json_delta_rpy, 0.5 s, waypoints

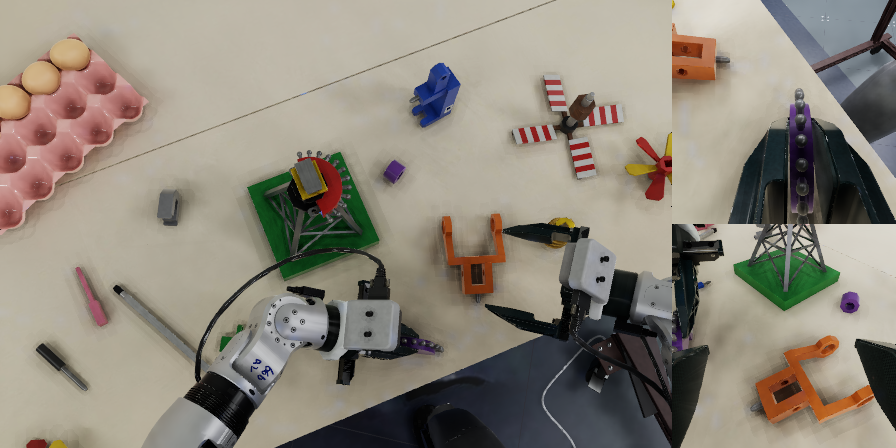R 234 -173 90, 57 76 -31, 81 -58 4, 82. L 200 -55 35, -37 -79 -50, -90 43 0, 12. Camera 141 53 829, 26 -9 -96, -33 -94 0

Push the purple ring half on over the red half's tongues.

{"right": {"position": {"x": 9.9, "y": 9.6, "z": 9.5}, "rotation": {"roll": -4.8, "pitch": -6.0, "yaw": 0.2}}, "left": {"position": {"x": 45.6, "y": 4.8, "z": 131.7}, "rotation": {"roll": -12.7, "pitch": 17.9, "yaw": 20.0}, "grip": 0.00}}
